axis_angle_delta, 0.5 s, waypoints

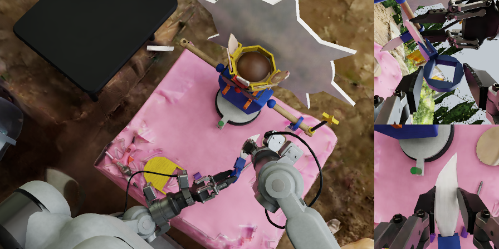R 454 7 173, 30 34 -89, 11 -94 -32, 27. L 349 -6 176, 89 -43 13, -29 -34 89, 46. Camera 158 -1 1275, 20 16 -97, 64 -77 0

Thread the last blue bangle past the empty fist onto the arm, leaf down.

right position: -1.6 -0.2 0.1; rotation: 0.15 0.63 0.77 0.5; gripper: 0.0
left position: 0.1 0.1 0.1; rotation: 0.33 -0.58 0.75 0.1; gripper: 0.0
